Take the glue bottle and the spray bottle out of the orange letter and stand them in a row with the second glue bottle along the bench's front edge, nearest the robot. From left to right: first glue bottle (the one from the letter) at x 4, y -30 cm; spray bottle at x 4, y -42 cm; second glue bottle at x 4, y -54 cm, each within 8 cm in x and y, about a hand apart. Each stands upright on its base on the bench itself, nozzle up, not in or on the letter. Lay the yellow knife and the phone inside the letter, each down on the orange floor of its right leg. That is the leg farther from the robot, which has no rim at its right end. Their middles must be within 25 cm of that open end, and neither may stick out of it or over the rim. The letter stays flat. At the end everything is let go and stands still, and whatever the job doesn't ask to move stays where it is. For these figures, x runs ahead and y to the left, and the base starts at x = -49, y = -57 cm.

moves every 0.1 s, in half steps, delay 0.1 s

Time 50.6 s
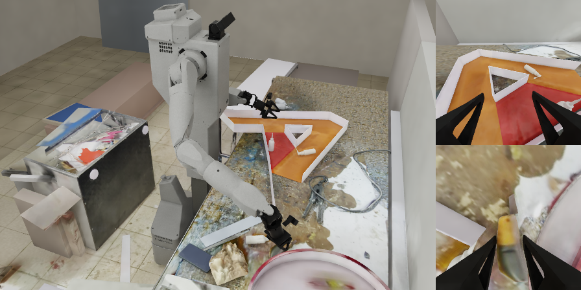C535 R568831532534594507552488415048e468757596 L590799758588534468466500406089e438787808 E500554

R499414485
R497452492
R499478496
R500492500
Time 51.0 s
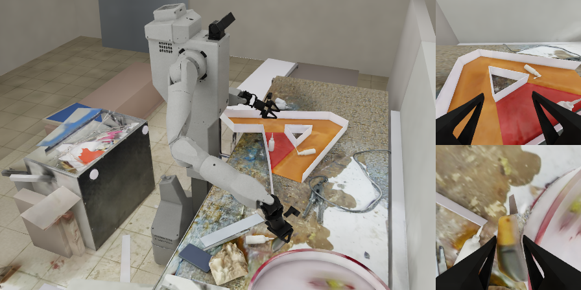C535 R568818529535594505551486415048e464753593 L590799758588534468466500406089e438787808 E500554

R500492500
R500492500
R502494499
R500494500
R500496500
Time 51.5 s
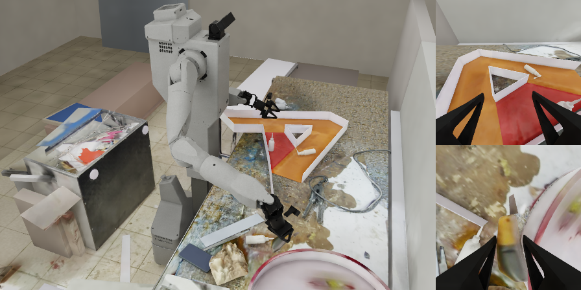C535 R568817529535593505551486415048e463753592 L590799758588534468466500406089e438787808 E500554

hold
R500496500
R500496500
R500496500
R500496500
R500496500
R499496498
R499496498
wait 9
R509480524497494503490
R516462551496488506490
R533470592493478509490
R540488617491472512490
R542502634491472512490
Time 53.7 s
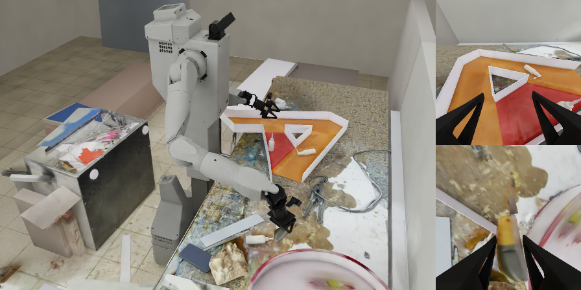C535 R571813541529595505559486421048e461752592 L590799758588534468466500406089e438787808 E500554

R544506639491474512490
R540502639491476510490
R534498636493476509490
R531494638493478509490
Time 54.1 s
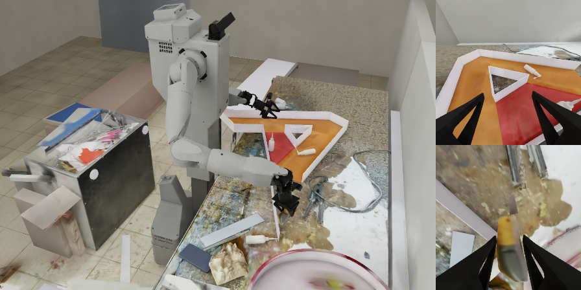C535 R577816568519598504574488434048e462754593 L590799758588534468466500406089e438787808 E500554

R530492636492482507490
R529490640493482505490
R526490642495484504490
R523490640495484504490
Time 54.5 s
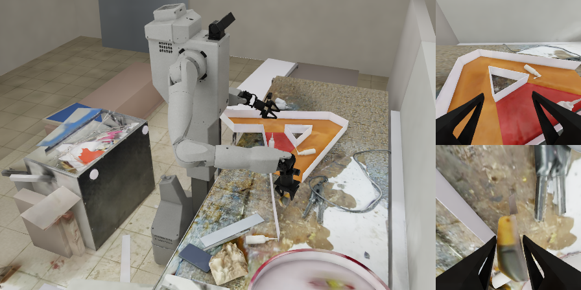C535 R580817595512599500582491444048e466757596 L590799758588534468466500406089e438787808 E500554

R521490641495486504490
R528490641497488503490
R534490641496490501490
R546490639499494496490e564534547
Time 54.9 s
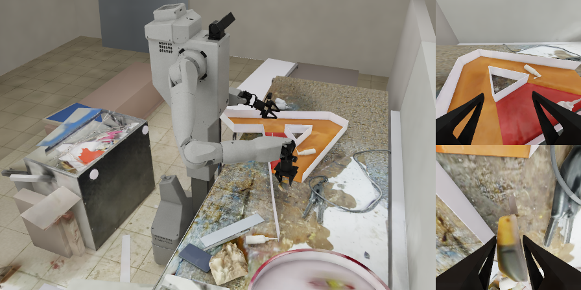C535 R583818622506600498587493451048e474762600 L590799758588534468466500406089e438787808 E500554

R555490640500498494490e568538554
R562496635503504490490
R567498627507506489490
R579502618510512486490
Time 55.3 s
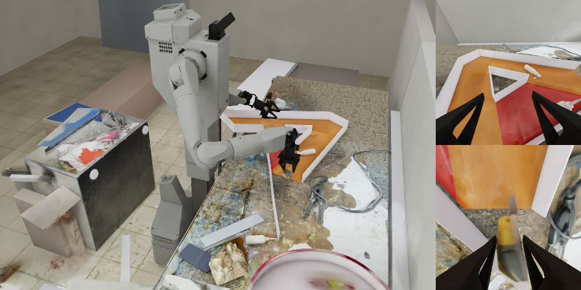C535 R592819648509600498587491451048e485769610 L590799758588534468466500406089e438787808 E500554

R590502608509518484490
R603510616514526480490e546614703
R611530643520530480490e548614740
R614540652524530479490e550602756
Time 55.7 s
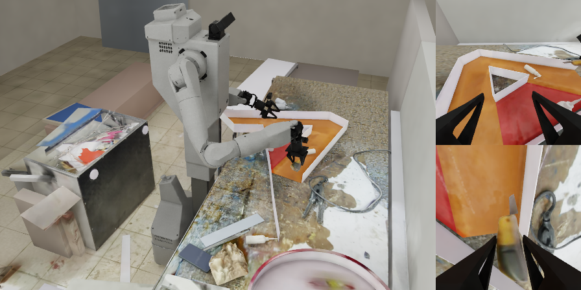C535 R605817659519598499581484444048e493780627 L590799758588534468466500406089e438787808 E500554

R623542653527532475490e550586769
R614548633526524478490e544572756
R598560620527516482490e536556740
R575572603528508488490e523544711
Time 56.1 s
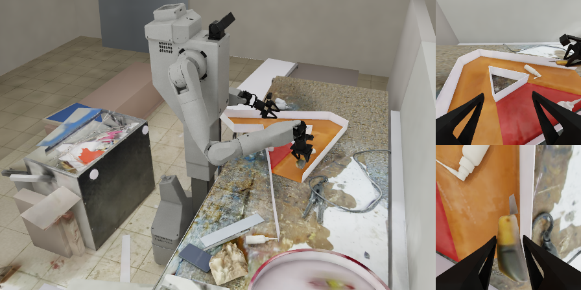C535 R616820671526596504575482437048e497789647 L590799758588534468466500406089e438787808 E500554

R553578587524500491490e515534677
R532582571520498497490e505524645
R514574557516496498490e500516606
R504552541511496500490e497508569
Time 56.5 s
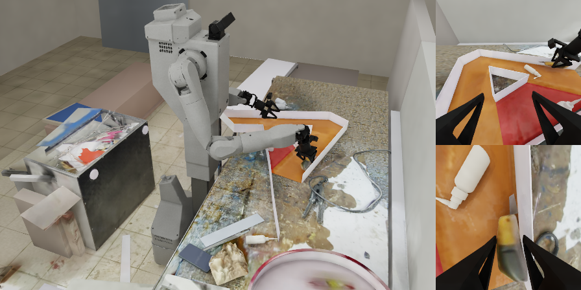C535 R624829679531594513574484435048e500794667 L590799758588534468466500406089e438787808 E500554

R498530524
R502506506
hold
hold
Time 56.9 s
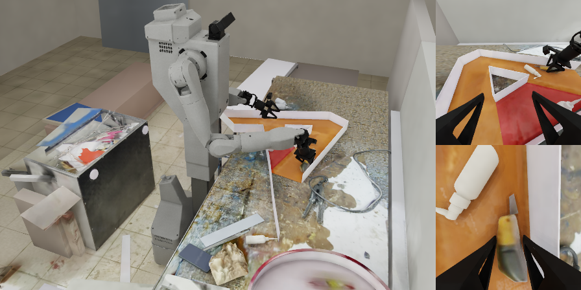C535 R624835683531594516575486435047e500795675 L590799758588534468466500406089e438787808 E500554

hold
hold
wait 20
R501496502500500500514
R500496500500500500514
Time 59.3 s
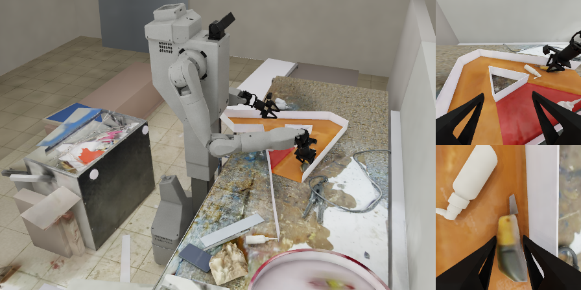C535 R624835683531594516575486435048e500795675 L590799758588534468466500406089e438787808 E500554

R500496500500500500513
R497498503
R497496503
R497496503
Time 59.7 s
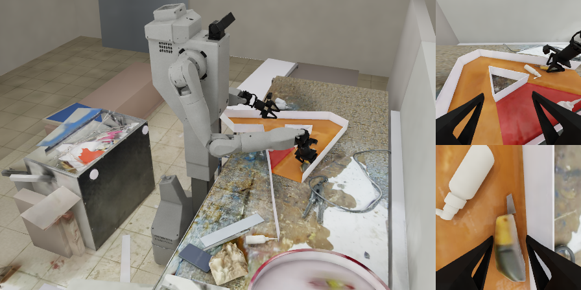C535 R625835682532593515574485435059e500795675 L590799758588534468466500406089e438787808 E500554

R498498501
R492468496 L513500483513516500460
R483440493 L524502466526532501460
R469410460498504494500 L534500458532538499470
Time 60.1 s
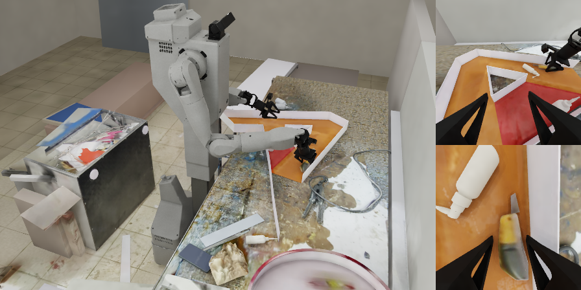C535 R623833683530594517575488435059e499795674 L590799756586536464461502408065e441788811 E500554

R481434458495506493500e478504487 L533494469528532496490
R473432442495508493500e473506484 L536498457533538497500
R449456423501508496500 L539504450540546498500
R432462405505506496500 L547506443548554498500e692490607
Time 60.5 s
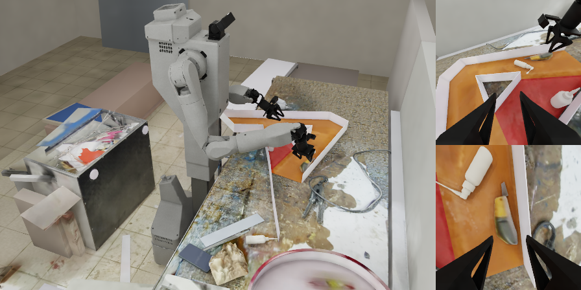C535 R617820674532593515572486432060e494796669 L595801748576545453440519422044e460791826 E500554

R429482366501512497500 L556502444553562494500e722474614
R430492357500512500500 L560504442561568493500e749454613
R431492372503510501500 L560508442567576491500e770434607
R435490377503510503500 L565510445572582489500e788414597
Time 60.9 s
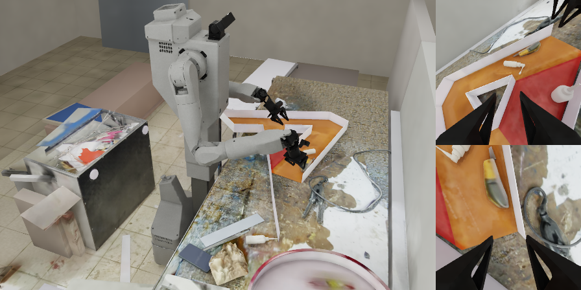C535 R603817649534593515567488426060e483798658 L599802739563554444423532445044e483790838 E500554

R440490375502512506500 L570510452576586487500e796396579
R445492371502512506500 L574512457582592485500e799384558
R451492363503514508500 L578516457588600485500e801376534
R452496362504514511500 L583518459594606483500e804372507
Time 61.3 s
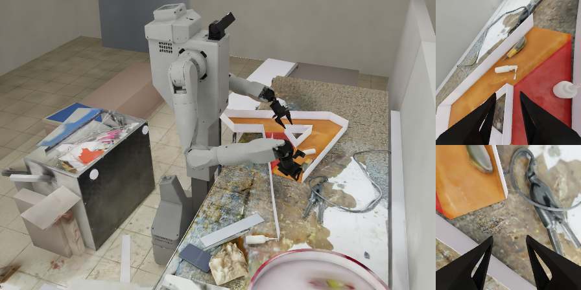C535 R591816626531594516561494421060e475796647 L603803730549563439413542474044e507786844 E500554

R453494364505516515500e483456404 L585518465594604483500e789374489
R477488417501510508500e485462423 L587518475594600483500e771378479
R472482399500512511500e487456417 L591518480596600483500e762380461
R482484432500508506500 L590516491594594483500e742386453
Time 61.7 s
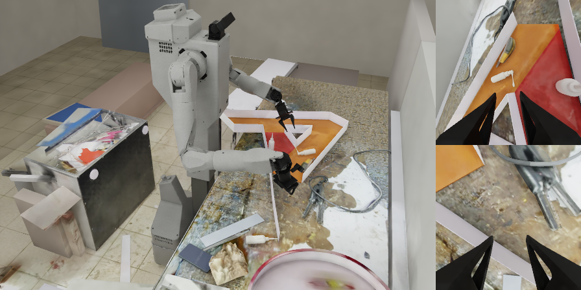C535 R582818604524595518554502416060e472791634 L605805722536570439412547501044e524781844 E500554

R470486411504512511500 L595516491596594484500e736388436
R482484443503508508500 L594512496594588483500e719394430
R468486416504512511500e484452431 L597510493598592482500e714398410
R481482441502508506500e480456437 L597506497592584484500e695404409
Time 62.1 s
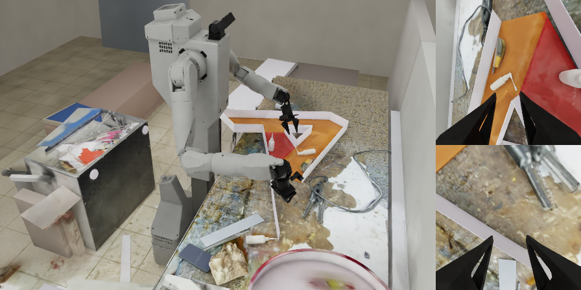C535 R577818592518596520549510413060e471786625 L607807717525579444416547529044e539776840 E500554

R460478406502514512500e479440423 L600504489596588483500e693406388
R468480422499512509500 L597498493589578483500e673414391
R460476406502514512500 L603496480595586481500e678410364
R447476400508516516500 L604494465600594481500e678408338
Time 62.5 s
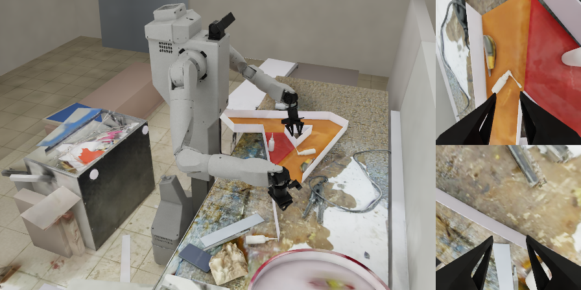C535 R569816578512597522541515410060e467777613 L611810715515589456427540556044e552772834 E500554

R433476380510520522500e476400404 L609494454605600479500e676404315
R418466355506524523500e472376393 L608502459601594479500e659406322
R410458339509528524500e481364394 L605510462596588478500e642408328
R400458330509530526500e493362405 L599514473582574479500e619416353
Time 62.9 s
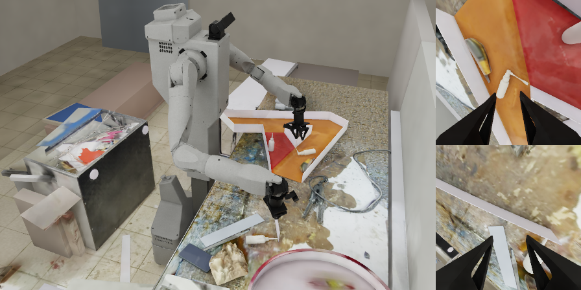C535 R559816564502595530530528409060e465765602 L616813710508596474446526580044e564767822 E500554

R393456320509534526500e511366419 L589518483568558482500e597426380
R410468345502530516500e505400443 L577508489551544484500e576434409
R427480373496528508500e495430462 L561496493536528487500e555444440
R455496423491520499500e482462479 L542486493518514491500e537458466
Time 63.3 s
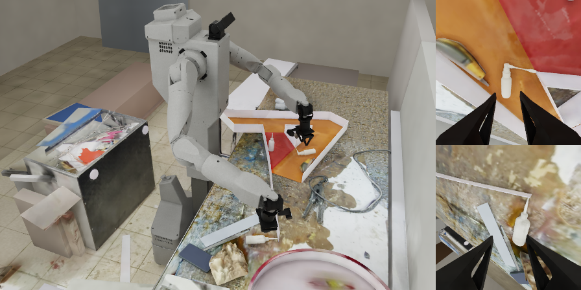C535 R545815543494594535512535407060e465751591 L624819708510599500470504595044e575760809 E500554

R485510476492508496500 L523480494504504494500
R503512508 L507484495
R507510514
R509498507
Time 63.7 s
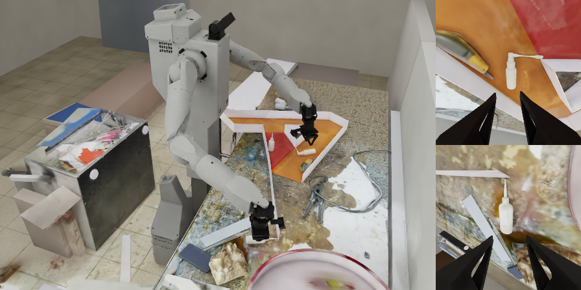C535 R539816535497595531506532405060e462747589 L628816706514599504474500597044e580756804 E500554

R507492502
R506492500
R504494499
R502496499
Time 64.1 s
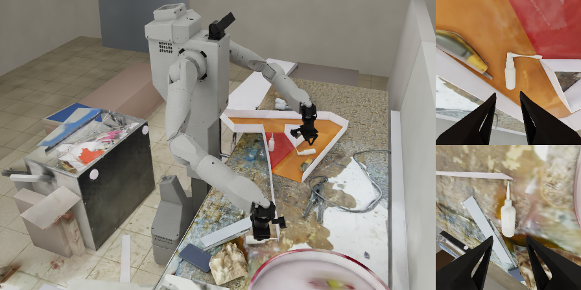C535 R540817536497595532506532405060e462747589 L628816706514599504474500597044e580756805 E500554

R502496499
R502496499
hold
R500496500
R500496500
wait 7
R500496500
hold
hold
R499496498
R499496498
hold
R506510506 L497512503
R511524513 L494526506498498501500
R512544521500502500500 L495550508
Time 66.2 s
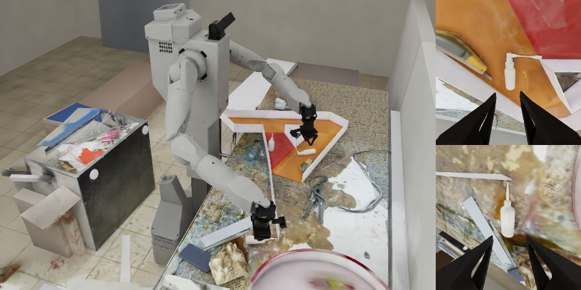C535 R541818536497595531507531405060e463748590 L628817706514599503474500597044e579756805 E500554

R510560528 L499564509
R502564529e502516512 L503562508
R498558524e501510508 L505552502
R497536514 L502534495
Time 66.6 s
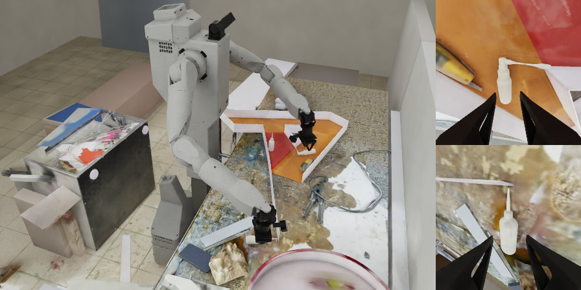C535 R543829541498595531506531405060e464752592 L629829710514599504473500596044e577759806 E500554

R499518504 L502522493
R501512504 L501516496e504496492
R499512504 L503514497
R499510504500500500460 L503504497500498500460
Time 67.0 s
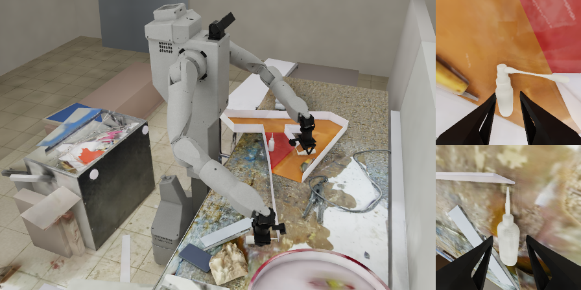C535 R543833542498595531505531405060e464753593 L628835710514599504474500596044e576761805 E500554

R500504506500500500460 L504492494500498500460
R499502504500500500460 L503492497500500500471
R498500501500500500471 L504492494498500501476
R498500501500500500471 L504492494498500501476
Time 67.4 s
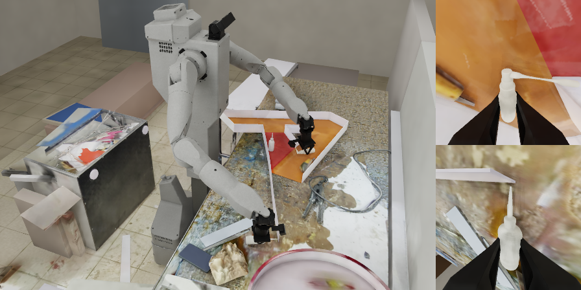C535 R543834542498595531505531405030e464754593 L628836710513599505473499596026e576761804 E500554

R498500501500500500472 L504494494497498499476
L504492494
R500484500 L501480496
R500470500 L501466497
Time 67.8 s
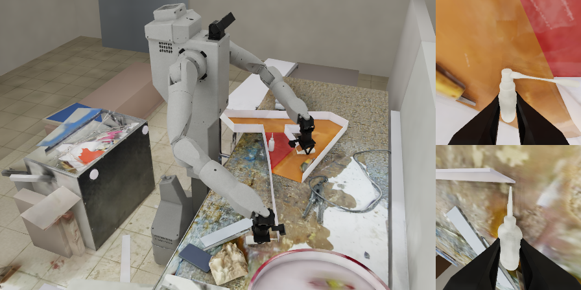C535 R543834542498595531505531405030e464754593 L628836710513599505473499596026e576761804 E500554

R500440500 L504438499
R498416494 L504416499
R497414491e471442468 L507416502
R498424490e476442470 L510428503
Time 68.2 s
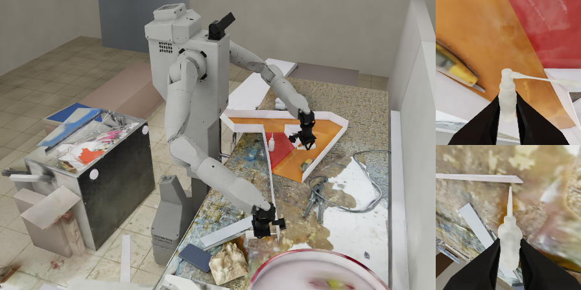C535 R543825544497595531505532405030e460750591 L627825708513599504473500596026e578758805 E500554

R500448489 L504462505
R505470490 L499486503
R504488499 L499498503
R503494503 L499498503
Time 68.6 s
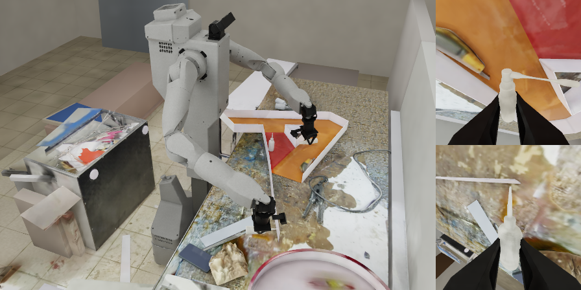C535 R542817542498595530505530405030e457744587 L629818708514599503473500596026e580755806 E500554

R503494503 L497500503
R503494501 L497500503
R503494501 L497500503
R503494501 L499498503
R503496501
R500496500
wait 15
R501484502511488490490 L483470506487510505490
R501470502523478481490 L465444510471518508490
R514470527524486468490 L448444527461518514490
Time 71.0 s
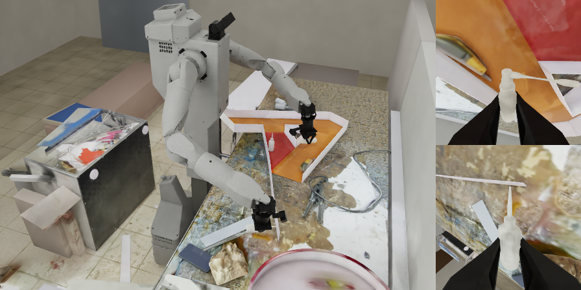C535 R543816544500593536513536408030e457743587 L625814707511599496477506597026e579755810 E500554

R516480520511500477490 L460470536472510512490
R518488551515502471490e453490498 L445486541472510517490
R503504537509500484490e464488496 L452492526477510513490
R510504558509514484490 L423476517463506522490
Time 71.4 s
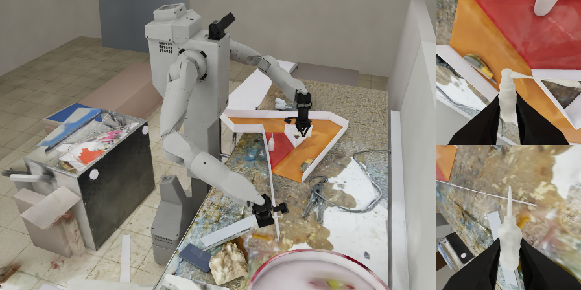C535 R548811550517587547522543413030e453743587 L616807713501596473484527595026e573752828 E500554

R530496576506528476490 L407468521451502528490
R530488606513534466490e393514522 L385466512447494541490
R516500626516536462490e372522534 L381490513459488547490
R494496647521538452490e338520546 L381498490466482553490
